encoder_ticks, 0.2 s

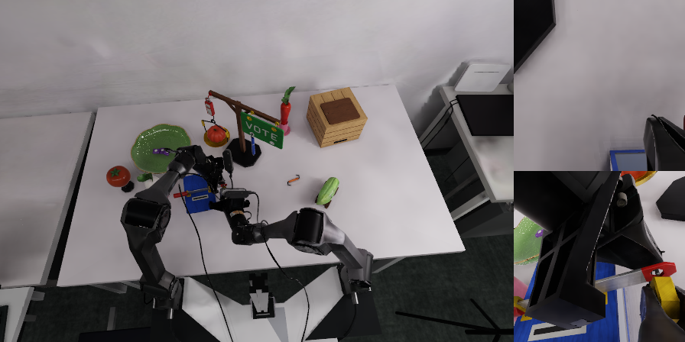R joints 70 123 -66 74 -49 -13, 310 109 77, 87 31 -39, 13 -90 -42, 13. L joints -16 107 -77 -20 56 76, 353 118 79, 5 -31 -95, -99 -10 -2, 0. Camera -148 1 1034, 49 -1 -87, -7 -100 -3
2840,3443,1294,2885,1492,1895,13,1866,3267,1177,1823,2682,2915,0

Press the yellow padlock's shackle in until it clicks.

2840,3443,1295,2884,1492,1897,0,1861,3262,1192,1829,2664,2907,0
